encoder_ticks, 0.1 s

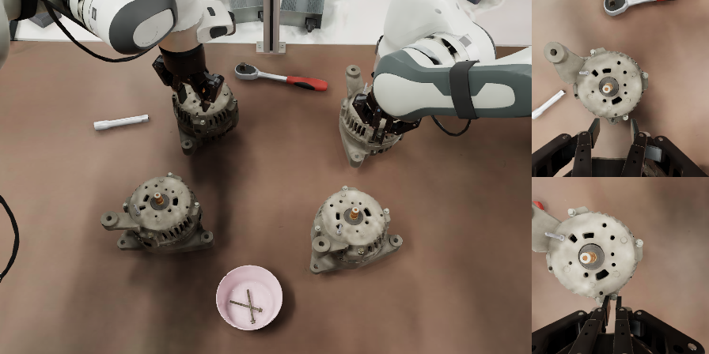R joints 18 33 12 -96 -9 128 56, 600 -215 127, 0 0 -100, -42 -91 0, 12. L joints -10 45 -29 -75 24 117 -19, 648 156 167, 5 -2 -100, -40 -91 0, 49. Camera 0 0 911, 53 1 -84, 2 -100 0
2248,2428,2180,952,1948,3510,2689,12,1931,2564,1713,1193,2326,3382,1837,49

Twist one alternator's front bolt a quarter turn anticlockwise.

2248,2428,2180,952,1948,3510,2689,13,1927,2559,1707,1182,2317,3356,1841,48
